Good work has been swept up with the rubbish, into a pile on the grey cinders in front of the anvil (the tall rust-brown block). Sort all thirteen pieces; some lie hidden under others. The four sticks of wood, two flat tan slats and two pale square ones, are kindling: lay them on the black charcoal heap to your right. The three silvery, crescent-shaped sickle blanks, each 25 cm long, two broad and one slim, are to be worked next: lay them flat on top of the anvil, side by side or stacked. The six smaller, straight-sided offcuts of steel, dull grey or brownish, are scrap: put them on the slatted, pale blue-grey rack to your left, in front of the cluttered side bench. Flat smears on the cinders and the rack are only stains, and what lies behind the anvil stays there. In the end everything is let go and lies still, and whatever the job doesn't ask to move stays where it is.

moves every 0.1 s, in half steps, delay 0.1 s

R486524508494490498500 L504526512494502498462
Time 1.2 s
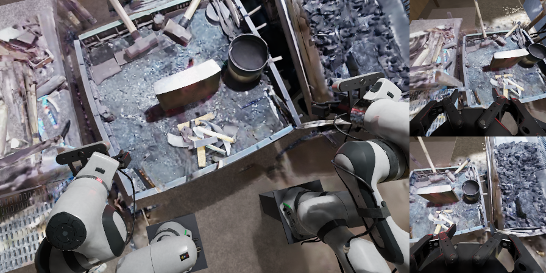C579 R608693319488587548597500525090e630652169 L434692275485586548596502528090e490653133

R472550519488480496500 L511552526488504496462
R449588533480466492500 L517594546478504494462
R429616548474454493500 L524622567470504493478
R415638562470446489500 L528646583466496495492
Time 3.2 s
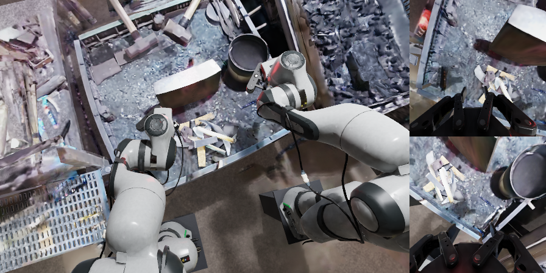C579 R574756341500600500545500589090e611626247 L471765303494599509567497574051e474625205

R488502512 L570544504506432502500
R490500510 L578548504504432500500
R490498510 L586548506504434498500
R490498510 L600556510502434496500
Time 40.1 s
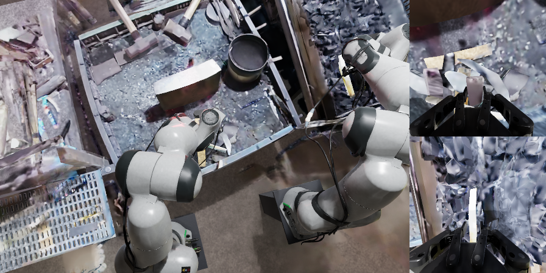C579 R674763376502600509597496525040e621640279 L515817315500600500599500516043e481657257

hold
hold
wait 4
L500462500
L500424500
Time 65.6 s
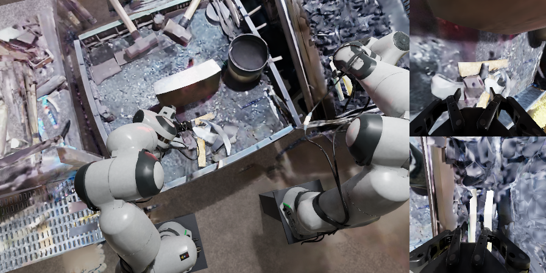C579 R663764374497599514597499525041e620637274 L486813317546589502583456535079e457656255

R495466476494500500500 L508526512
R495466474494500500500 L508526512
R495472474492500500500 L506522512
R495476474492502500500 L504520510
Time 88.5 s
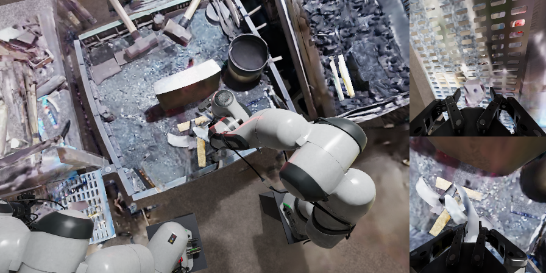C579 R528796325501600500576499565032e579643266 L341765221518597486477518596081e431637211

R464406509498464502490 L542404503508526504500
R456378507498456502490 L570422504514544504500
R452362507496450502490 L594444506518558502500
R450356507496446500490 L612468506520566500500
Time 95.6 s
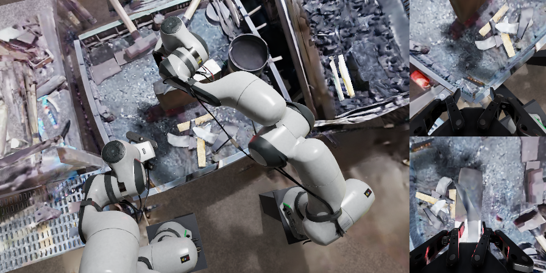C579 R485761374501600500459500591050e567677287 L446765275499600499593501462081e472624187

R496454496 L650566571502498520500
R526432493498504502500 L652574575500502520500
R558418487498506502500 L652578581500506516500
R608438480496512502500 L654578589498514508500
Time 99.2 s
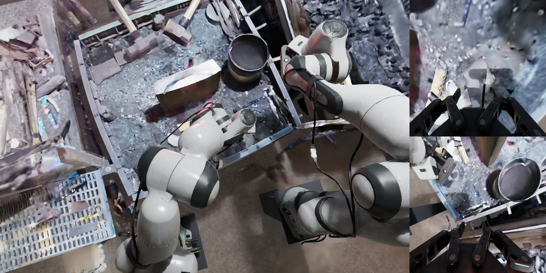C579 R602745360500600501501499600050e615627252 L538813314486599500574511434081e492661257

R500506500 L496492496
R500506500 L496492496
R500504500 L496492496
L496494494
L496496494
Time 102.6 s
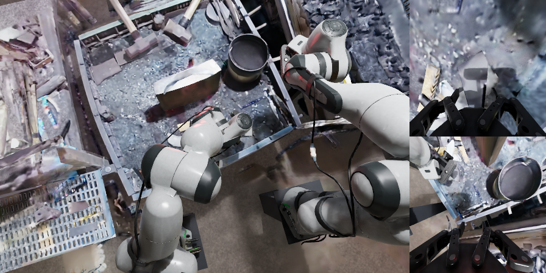C579 R602745360500600500501500600050e614627252 L535821312485599500574511434087e494665259

L512532514
L512532514
L512532514
L512528516
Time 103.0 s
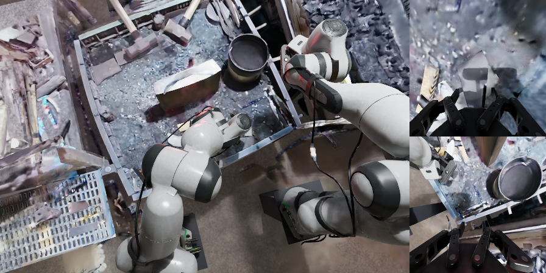C579 R602745360500600500501500600050e614627252 L535822312485599500574511434087e494665260

L512526516
L512524516
L512522514
L510522514
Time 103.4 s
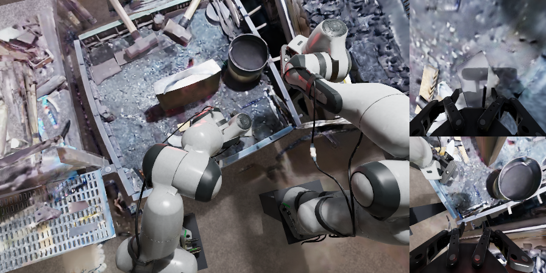C579 R602745360500600500501500600050e614627252 L535823312485599500574511434087e494666260

L510522512
L508518508
L506512506
L500500500
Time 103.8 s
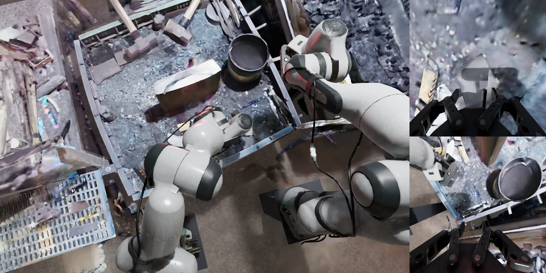C579 R602745360500600500501500600050e614627252 L536824313485599501574512433087e495668261

L500500500
hold
hold
L500500500500500500460
L500498500500500500460
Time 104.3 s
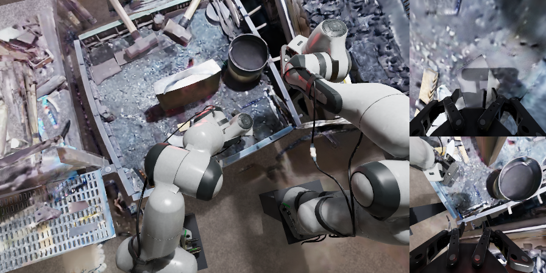C579 R602746360500600500501500600050e614627252 L537824314485599501574512433087e495668261

L500498500500500500460
L488500496500498502467
L480504496498498502474
L480498496498498502474e494504504
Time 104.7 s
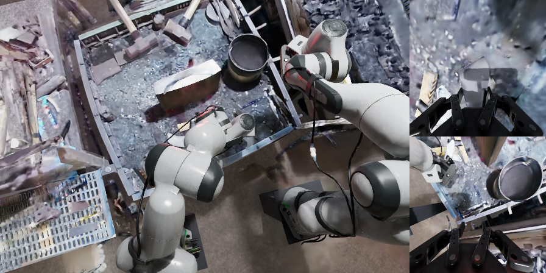C579 R602746360500600500501500600050e614627252 L539823313486599502573512433066e496667260

L480498496498498502474
L480498496e494504504
L480498496e494504504
L480498496e494504504
L480498496e494504504
L480498496e494504504
L480494496e494504504
L482492496e494504504
L482488496e494504504
L500500500500500500490
hold
L500498500
L500496498
L500494498
L498492498
L498490496
L498488496
L498488494
L498486494
L498484494
L496482492
L496480492
L496478490
L496478490
L496478490
L496478490
L496478490
L496478490
L496478490
L496478490
L496478490
L496444490
L496410490
L496378490498498492490
L492348488498498486490
L484332482494500480490
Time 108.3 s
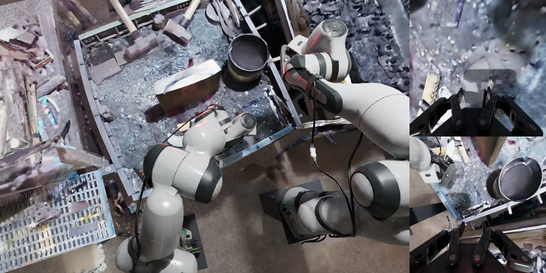C579 R602746360500600500501500600050e614627252 L541818315489599503574510433066e494664259

L473362475494502486490
L469368469492502484490
L473406463492502490490
L483432460494504494490
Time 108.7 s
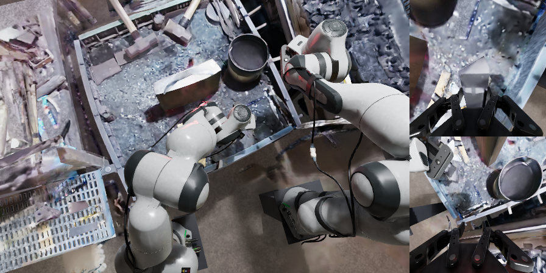C579 R602746360500600500501500600050e614627252 L541802317498600502576503435066e485655254

L487452464494504498490
L491460466496504498490
L493462470496504498490
L493460476
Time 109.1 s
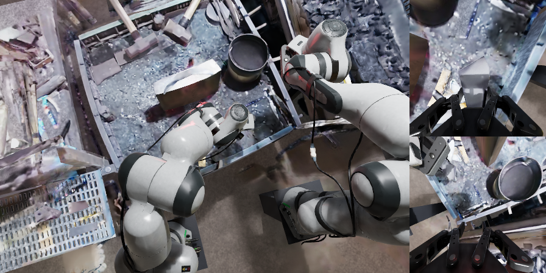C579 R602746360500600500501500600050e614627252 L540800315500600501575501434066e483652252

L490460482
L488464492
L490470498
L494482502
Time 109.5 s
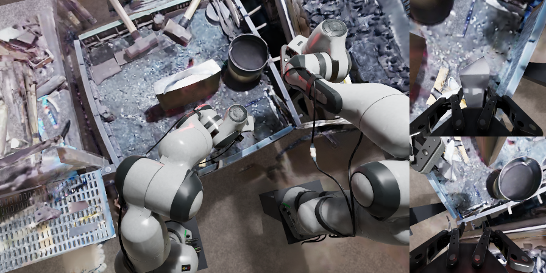C579 R602746360500600500501500600050e614627252 L539796312501600499575499433066e482649250

L500492504
L504502504
L506508504
L506508504
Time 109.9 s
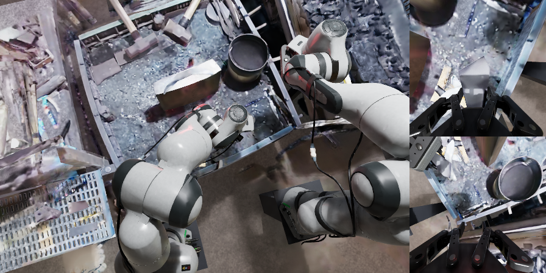C579 R602746360500600500501500600050e614627252 L538794312500600500574500433066e482647248

L506508504
L506508504
L506508504
L506508504
L506506506
L506504508
L504502508
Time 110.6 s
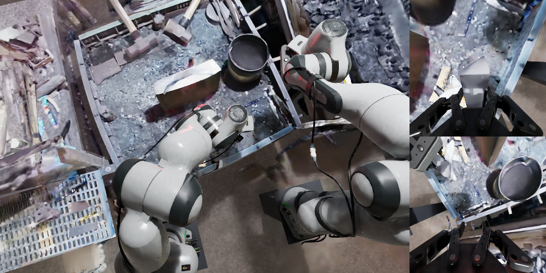C579 R602746360500600500501500600050e614627252 L538795311500600499574500433066e482647248

L502500506
hold
hold
hold
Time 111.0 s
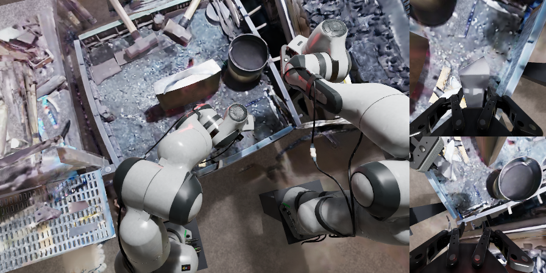C579 R602746360500600500501500600050e614627252 L539795312500600500575499433066e482648249

hold
R490508494500500500526 L474486489500492502490
R480514486500502502526 L447472477500484502490
R468524479500502502524 L405450458500470502490
R459528471500502502510 L367426439502460502490
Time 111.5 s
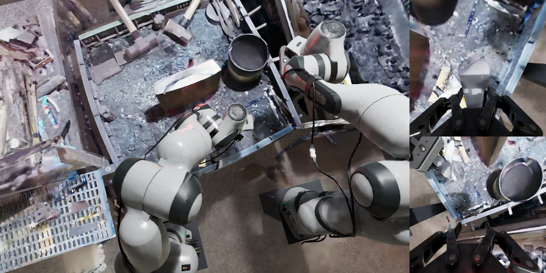C579 R601747359500600500501500600071e614627252 L537795312501600499577498436066e481647247

R449534463500502504500 L340406424504452502490
R441538459 L328394412506448504490
R433540453500504506500 L324392406506448506490
R427544450500504508500 L324394404506448508490
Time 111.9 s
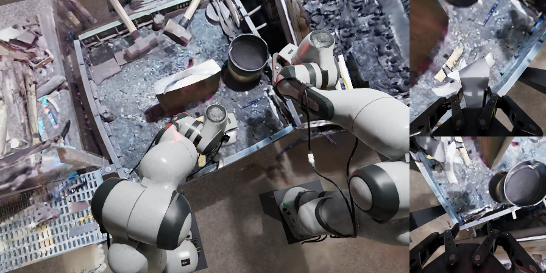C579 R594752354500600500502500600076e613627252 L518785305503600496590496456066e476636234

R425544448500506508500 L324398406506450508490
R427544448500504506500 L324400406506450510490
R427544448498504506500 L324402408506448510490
R427544448498504506500 L324402410506448510490
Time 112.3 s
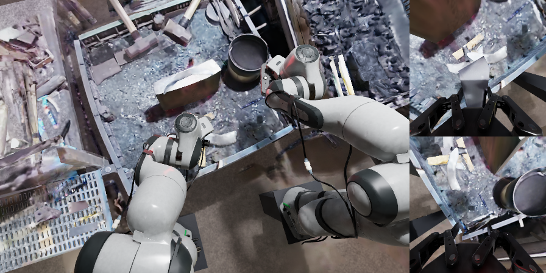C579 R583759347497600500503500600076e611627251 L495771294503600497598496481066e477627210

R427546450498506508500 L326402412504448508490
R427550452500506508500 L330402414504448506490
R427552454500506506500 L334406412504446504490
R427556454498504506500 L338410410504446504490
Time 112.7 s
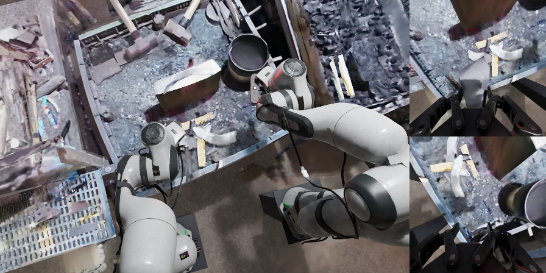C579 R573765339495600501505499600076e609627251 L471759283501600497600499507066e482625187

R425558454498504506500 L342422400504444504490
R423562456496504506500 L342432392504444506490
R423562458496506506500 L341446380502446508490
R423564458496506506500 L343456371500444508490
